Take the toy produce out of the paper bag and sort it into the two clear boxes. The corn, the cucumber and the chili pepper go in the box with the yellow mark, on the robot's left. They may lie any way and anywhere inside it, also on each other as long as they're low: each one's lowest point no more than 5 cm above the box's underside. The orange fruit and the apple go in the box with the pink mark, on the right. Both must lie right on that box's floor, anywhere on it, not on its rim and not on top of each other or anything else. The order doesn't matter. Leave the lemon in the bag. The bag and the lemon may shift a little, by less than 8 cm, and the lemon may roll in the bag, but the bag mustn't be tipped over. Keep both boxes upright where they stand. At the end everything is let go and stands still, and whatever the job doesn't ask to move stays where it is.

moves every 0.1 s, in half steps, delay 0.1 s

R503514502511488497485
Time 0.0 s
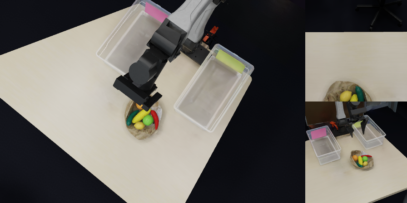C580 R485710287456569442420500560074

R507530504523476492485
R510544506534468489500
R515564511543462485506
R520578518548458481500
R521578524549456482500
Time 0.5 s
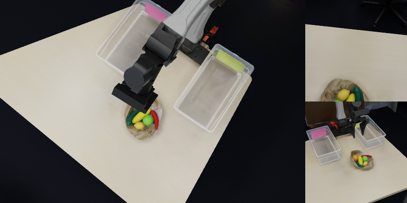C580 R484713285464575445412494548058

R520572525549456482500
R521568524547456483500
R521566524547456483500
R521566524547456483500
R523564525548456481500
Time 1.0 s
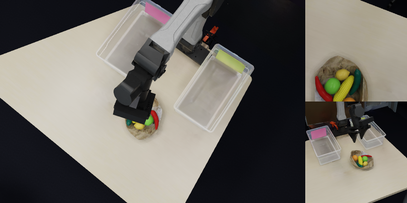C580 R483721286479588457404489525058

R522562526548456481500
R524562526548454481500
R527560525547454483500
R526560522547454483500
R522558522547454486500
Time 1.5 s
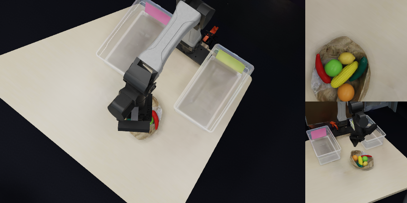C580 R484728287491595472400491502058

R518558522547456486500
R516556525546456487500
R515544527538468490500
R514540529536470489500
R514536529535472490500
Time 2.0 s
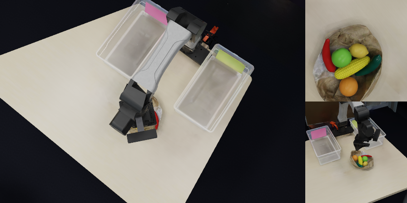C580 R485735287501599489403498478058

R512536523535472490500
R514534524531476490500
R516532525531478490500
R513530526531478490500
R513532526533476491500
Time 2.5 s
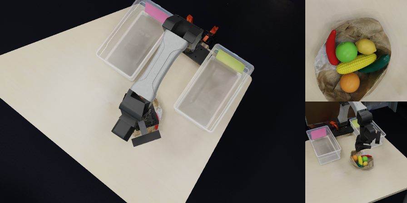C580 R485738287503600500406503466058

R514534524534476489500
R513530526528482491500
R511522525523488492500
R511516525518492492500
R512514523518492492500
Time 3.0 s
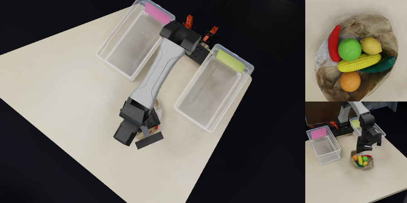C580 R485741287503600506409506460058

R513516521518492492500
R511516520517494494500
R511514518515496495500
R507510511509496496500
R505504507505498496500
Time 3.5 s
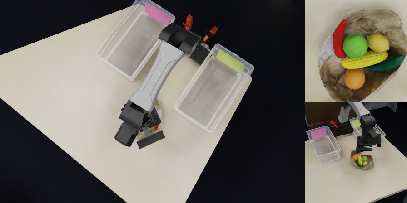C580 R486742289505599512410510458058

R502502504
hold
hold
hold
hold
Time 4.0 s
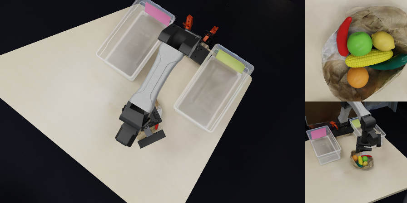C580 R486743290507599514410512457058

hold
R497526494496500502500
R494552490493500505500
R498578496494500503500
R500592500494500503500
R498586496493500505500
R495578493493500505500
R491556488490500506500
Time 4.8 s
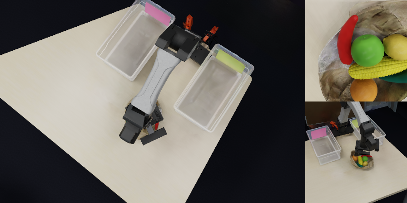C580 R488755294508598517411515458058

R493548489493500505500
R495542493493500505500
R498544496495500504500
R500542500
R497532498
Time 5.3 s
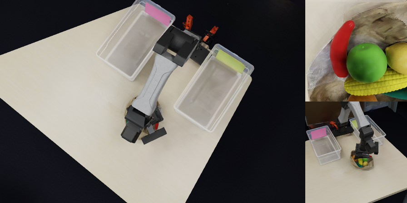C580 R489763294508598517411514458058

R496528495
R496528495
R497530498
R498532499
R497528498
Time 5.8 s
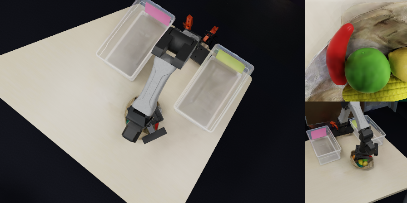C580 R489767295508598516411514457058

R497522498
R497516498
R497514498
R497512498
R497512498
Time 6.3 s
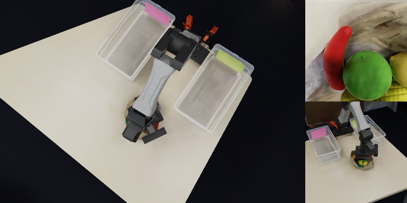C580 R489768294507598516411513457058

R498510499
R497506498
R498504499
hold
hold
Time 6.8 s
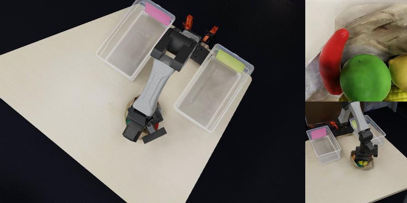C580 R488770294506599514410512457058

hold
hold
R502498501501502498495
R502498501501502498495
R502498501501502498491
R502498501501502498491
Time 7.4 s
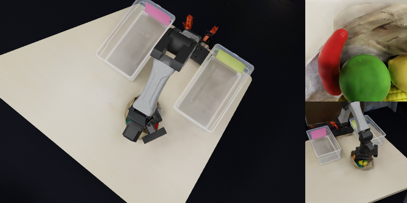C580 R488770294506599514410512457051

R502498501501502498491
R500498500501502498491
R500498500500500500495
R499498497498500499495
R499498497498500499491
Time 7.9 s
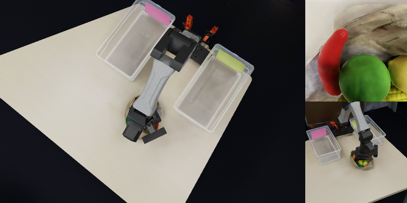C580 R488770294506599514410512457041

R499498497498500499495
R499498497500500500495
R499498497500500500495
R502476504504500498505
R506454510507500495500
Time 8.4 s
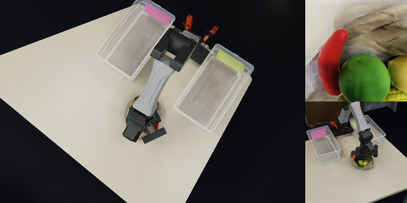C580 R488769294506599515410512457041

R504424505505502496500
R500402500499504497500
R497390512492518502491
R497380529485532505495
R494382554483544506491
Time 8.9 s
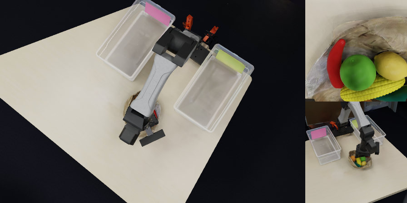C580 R487758293506599514409512459025

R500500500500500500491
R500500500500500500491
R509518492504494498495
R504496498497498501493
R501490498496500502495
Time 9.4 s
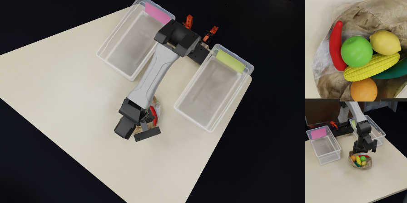C580 R486753296507599513406511467004

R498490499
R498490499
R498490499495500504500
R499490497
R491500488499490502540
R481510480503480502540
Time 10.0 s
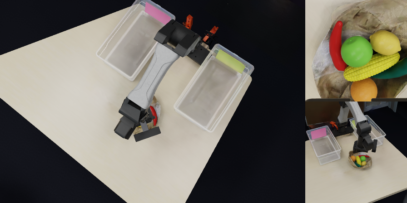C580 R486753296507599513406511467005

R480522482506474501540
R484534488510470499521
R493546500514470496500
R496550502514468496500
R499552506513476498500
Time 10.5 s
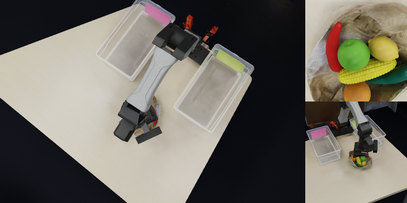C580 R483755294506599515411512455052

R502556513511482497500
R503548511510488499500
R499546509507490500500
R497544505506492501500
R499546506507494500500
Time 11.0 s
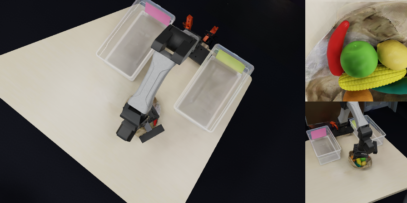C580 R484760295506598518414514451052

R499540506507494500500
R498540508507494500500
R499540509505494499500
R500542512507494500500
R500540512507496500500
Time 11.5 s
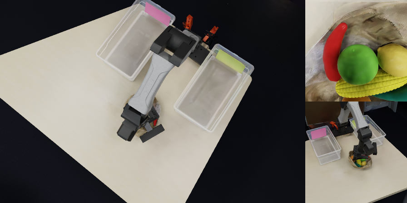C580 R484763296506598518415514450052

R498536511507496500500
R498530508505496499500
R498528508507496500500
R499526509507496500500
R499526509508496498500
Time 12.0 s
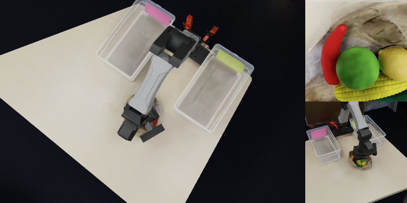C580 R484765296505598518415514450052

R501522510505496499500
R499512506
hold
R497498498
R498498496
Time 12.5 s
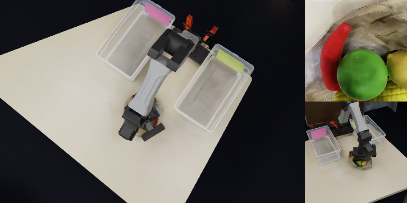C580 R484768297506598521416516449052

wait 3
R500502500
R500506500
R500506500
R501506503
R504504505
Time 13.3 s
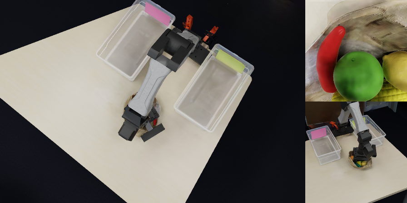C580 R483768296505598519416515448052

R504504505
R504504505
R504502505
R503502506
R502502504
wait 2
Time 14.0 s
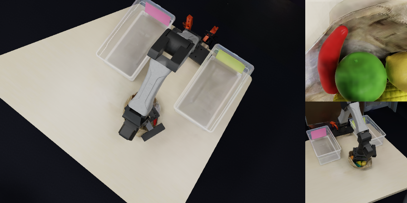C580 R484769297505598520416515448052

hold
R500500500501500498495
R500500500501500498495
R500500500501500498491
R501500498500500500491
R499500497500500500491
R499500497500500500491
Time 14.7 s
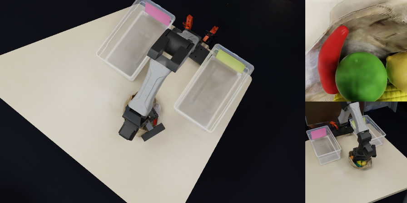C580 R484769297506598520416515448041

R499500497500500500491
R499500497500500500495
R499500497500500500491
R499500497500502500495
R499500497500502500495
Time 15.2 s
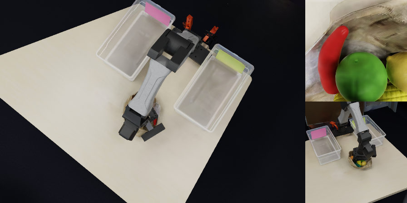C580 R484769297506598520416516448039

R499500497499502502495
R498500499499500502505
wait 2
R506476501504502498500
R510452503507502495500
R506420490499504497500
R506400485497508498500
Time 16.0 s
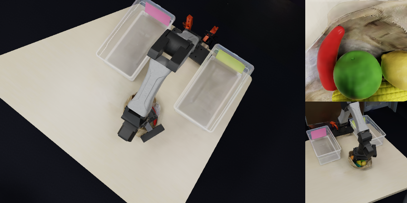C580 R482765295505598520416515448039

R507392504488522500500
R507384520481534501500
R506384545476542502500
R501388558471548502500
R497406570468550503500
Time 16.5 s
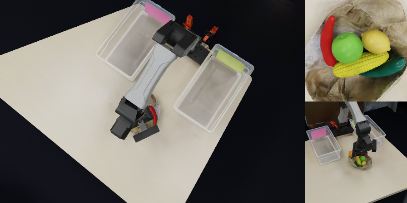C580 R480750295503599510409507459032

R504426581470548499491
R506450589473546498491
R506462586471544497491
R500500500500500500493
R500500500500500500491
